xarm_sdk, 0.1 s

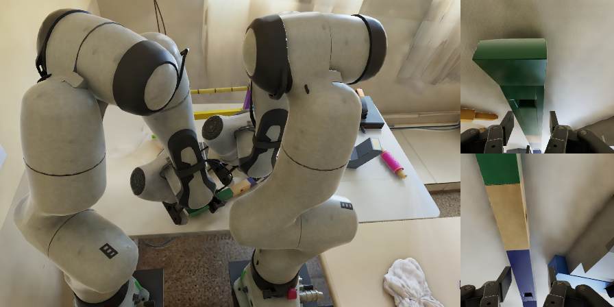R 375 -234 39, 24 -46 -85, 91 42 3, 48. L 297 -103 19, 32 -63 -71, 89 45 0, 48. Camera -317 -1 922, 66 -13 -74, -12 -99 7
right.set_servo_cartesian([374.8, -234.4, 39.5, 178.3, 31.4, 114.2])
right.set_gripper_position(464)
left.set_servo_cartesian([297.1, -103.1, 18.8, 180.0, 45.1, 116.7])
left.set_gripper_position(462)

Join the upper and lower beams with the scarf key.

right.set_servo_cartesian([353.8, -227.7, 64.7, 177.2, 27.5, 104.9])
right.set_gripper_position(409)
left.set_servo_cartesian([296.2, -99.8, 25.9, 180.0, 45.3, 116.7])
left.set_gripper_position(465)
